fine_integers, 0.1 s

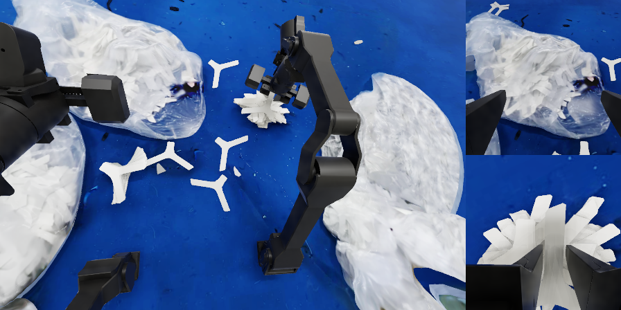R 476 -225 73, 12 -7 -99, -40 -92 1, 18. L 356 199 298, 78 0 -62, 0 -100 -1, 86. Camera 163 2 605, 22 -17 -96, -4 -99 16
47598,-22546,7252,30262,-6321,2117,1771,35589,19882,29843,-28250,53,-13610,8600

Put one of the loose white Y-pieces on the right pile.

48572,-21749,6511,30275,-6239,2160,0,35584,19894,29818,-28249,47,-13599,8600
